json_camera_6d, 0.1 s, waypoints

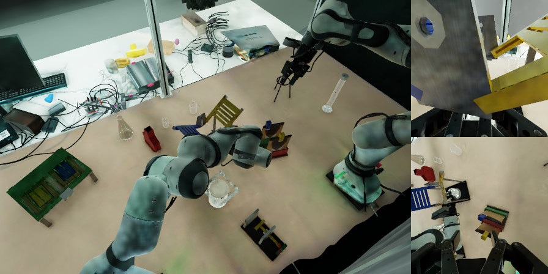R 367 -244 1154, -36 71 60, 82 -7 57, 61. L 16 10 1327, -73 -25 63, 63 -62 48, 23. Camera 1154, 0 -60 -80
{"right": {"position": [0.367, -0.244, 1.154], "rotation": [-0.450, -0.696, 0.559, 0.817, -0.069, 0.572], "gripper": 0.061}, "left": {"position": [0.016, 0.010, 1.327], "rotation": [-0.271, -0.744, -0.611, 0.625, -0.619, 0.475], "gripper": 0.023}}

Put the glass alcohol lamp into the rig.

{"right": {"position": [0.367, -0.244, 1.154], "rotation": [-0.455, -0.693, 0.559, 0.811, -0.064, 0.581], "gripper": 0.062}, "left": {"position": [0.016, 0.010, 1.327], "rotation": [-0.273, -0.734, -0.623, 0.618, -0.629, 0.471], "gripper": 0.000}}
